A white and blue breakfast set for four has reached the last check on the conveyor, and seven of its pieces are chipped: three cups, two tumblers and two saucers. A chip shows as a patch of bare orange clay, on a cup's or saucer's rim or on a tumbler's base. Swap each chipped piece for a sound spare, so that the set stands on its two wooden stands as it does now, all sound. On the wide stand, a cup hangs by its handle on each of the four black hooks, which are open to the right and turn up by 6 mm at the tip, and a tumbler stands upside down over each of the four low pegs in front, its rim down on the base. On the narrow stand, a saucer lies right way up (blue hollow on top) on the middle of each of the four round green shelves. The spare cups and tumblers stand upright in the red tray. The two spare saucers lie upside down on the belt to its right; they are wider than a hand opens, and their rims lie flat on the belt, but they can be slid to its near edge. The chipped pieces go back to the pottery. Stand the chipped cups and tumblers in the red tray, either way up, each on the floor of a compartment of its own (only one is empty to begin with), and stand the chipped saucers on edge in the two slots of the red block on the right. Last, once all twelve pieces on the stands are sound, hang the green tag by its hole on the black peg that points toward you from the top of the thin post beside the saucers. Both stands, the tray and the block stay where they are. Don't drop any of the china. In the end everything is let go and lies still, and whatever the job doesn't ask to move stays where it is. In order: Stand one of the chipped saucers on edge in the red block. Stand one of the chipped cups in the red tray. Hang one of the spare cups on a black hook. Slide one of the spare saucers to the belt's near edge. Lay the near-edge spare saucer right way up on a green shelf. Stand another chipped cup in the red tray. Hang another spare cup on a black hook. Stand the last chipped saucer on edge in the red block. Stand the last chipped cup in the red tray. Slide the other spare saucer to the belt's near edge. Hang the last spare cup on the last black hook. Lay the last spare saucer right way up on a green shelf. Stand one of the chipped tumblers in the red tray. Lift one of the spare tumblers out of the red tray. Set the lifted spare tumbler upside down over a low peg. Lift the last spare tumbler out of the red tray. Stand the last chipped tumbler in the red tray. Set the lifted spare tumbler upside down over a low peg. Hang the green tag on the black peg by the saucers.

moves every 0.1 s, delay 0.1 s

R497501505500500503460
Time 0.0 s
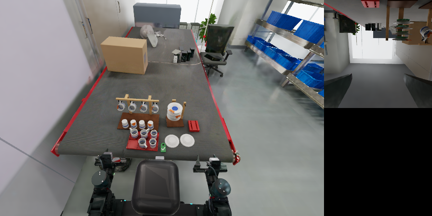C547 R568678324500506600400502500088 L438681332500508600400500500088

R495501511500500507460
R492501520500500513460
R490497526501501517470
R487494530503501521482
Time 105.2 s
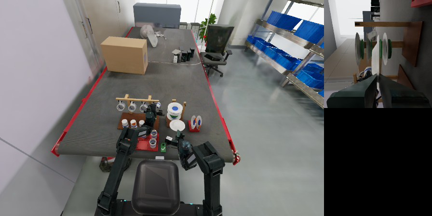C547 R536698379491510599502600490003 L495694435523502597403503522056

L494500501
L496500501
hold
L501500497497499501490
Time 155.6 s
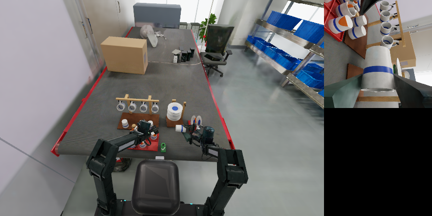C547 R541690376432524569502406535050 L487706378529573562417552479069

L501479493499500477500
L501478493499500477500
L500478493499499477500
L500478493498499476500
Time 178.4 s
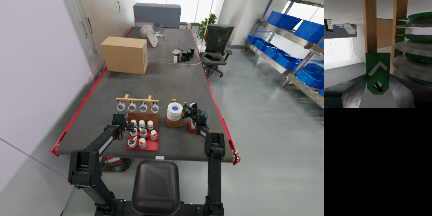C547 R553690430450502586414499450037 L443693383503573568400500504058

R501504504
R501503503
R501500502
hold
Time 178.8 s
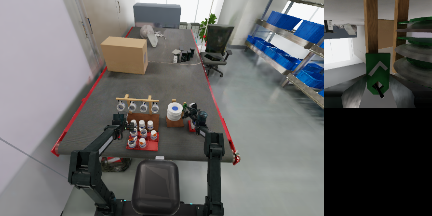C547 R553691431450502586414499450037 L443693383503573568400500504058

hold
R501499501500500500514
R501499500500500500512
R501500500500500500508
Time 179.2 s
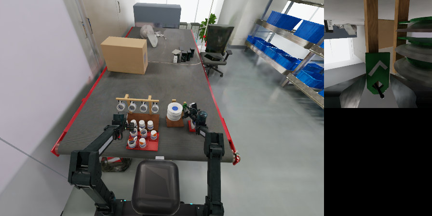C547 R553691431450502586414499450048 L443693383503573568400500504058

hold
hold
hold
R504499493
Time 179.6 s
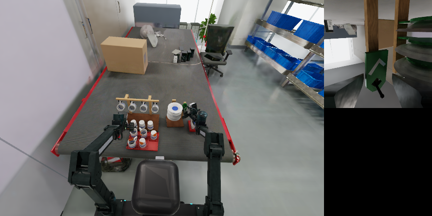C547 R553691431450502586414499450048 L443693383503573568400500504058

R508499487
R512497482
R512493480
R514493474
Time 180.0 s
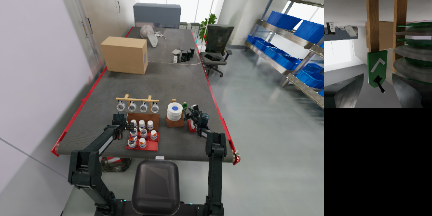C547 R557693425451503587413499451048 L443693383503573568400500504058

R515494471
R514494475
R511494479
R508495482
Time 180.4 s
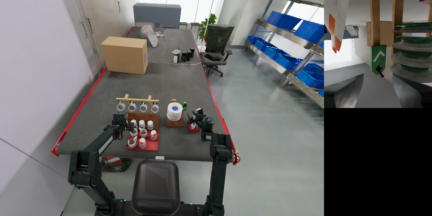C547 R563692415451503587413499451048 L443693383503573568400500504058

R506495485
R506495487
R504496489
R502496492
